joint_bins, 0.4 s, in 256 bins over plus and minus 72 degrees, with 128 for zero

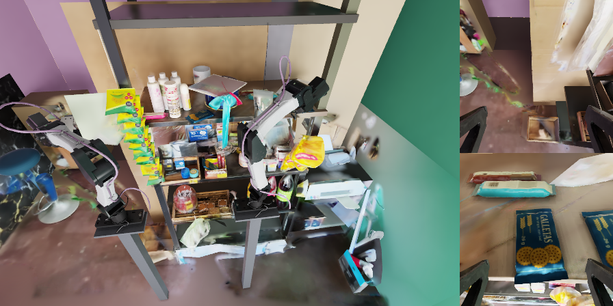R joints -67 75 106 -87 -55 -50, 217 -462 823, 88 4 -48, 4 -100 -1, 89. L joints 50 67 68 -49 41 34, 273 470 692, 83 -2 -56, -1 -100 3, 90. Camera -606 -110 1281, 75 -10 -65, -13 -99 0

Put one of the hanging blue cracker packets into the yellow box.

137 133 127 129 134 125 226 128 128 128 128 128 128 255
